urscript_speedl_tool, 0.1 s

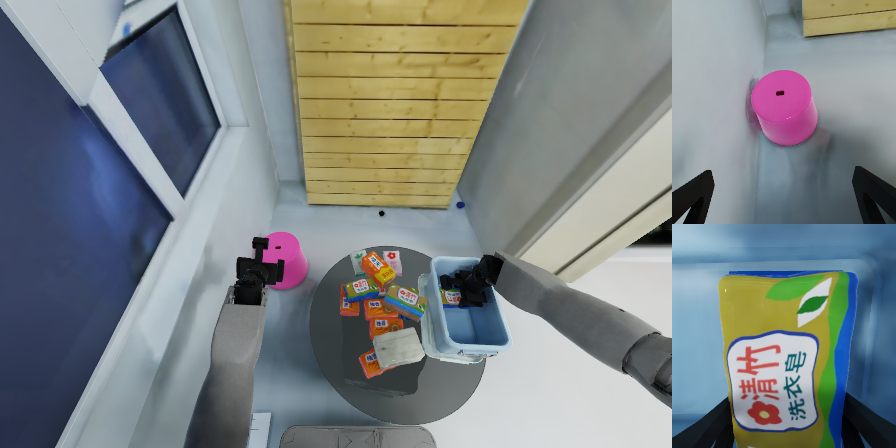R 414 879 376, -14 99 1, 7 0 100, 62. L -235 741 434, -8 62 78, 99 15 -1, 89. Base. Camera 943, -1 78 62, 100 1 0

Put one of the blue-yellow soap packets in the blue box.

speedl(in_tool([-0.017, 0.014, 0.065, -0.02, 0.00, 0.04]), a=5) # right
rq_move(134) # right
speedl(in_tool([0.000, 0.000, 0.000, 0.00, 0.00, 0.00]), a=5) # left
rq_move(3) # left
set_base([0.000, 0.000, 0.00])
